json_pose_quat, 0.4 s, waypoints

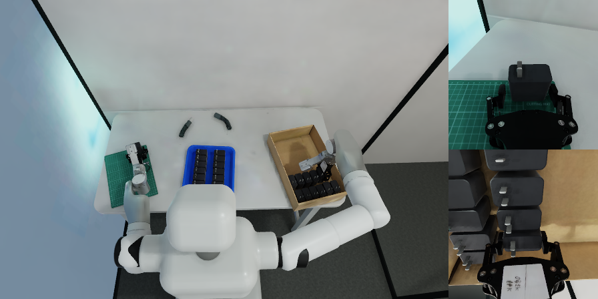R 431 -505 61, 1 -3 -100, 97 24 1, 56. L 568 414 25, 89 33 -31, 35 -94 0, 69. Camera -164 -40 1218, 53 0 -85, 0 -100 0
{"right": {"position": [0.431, -0.505, 0.061], "rotation": [0.016, 0.616, 0.788, -0.008], "gripper": 0.056}, "left": {"position": [0.568, 0.414, 0.025], "rotation": [0.103, -0.797, -0.144, -0.577], "gripper": 0.069}}

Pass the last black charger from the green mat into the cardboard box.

{"right": {"position": [0.430, -0.505, 0.058], "rotation": [0.016, 0.616, 0.787, -0.008], "gripper": 0.070}, "left": {"position": [0.572, 0.414, 0.025], "gripper": 0.042}}
